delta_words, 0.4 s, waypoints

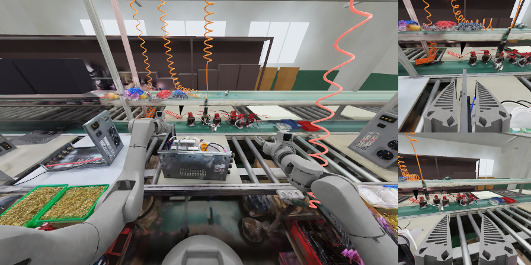R 398 397 541, 18 28 94, 98 0 -19, 95. L -230 438 746, 4 51 86, 100 0 -4, 59. Base. Camera 717, 0 55 84, 100 0 0

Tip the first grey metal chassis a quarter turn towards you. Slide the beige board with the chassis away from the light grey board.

R left 29 down 16 near 7 tipnear 2 open 1 L down 1 tipaway 0 open 1 B500500500
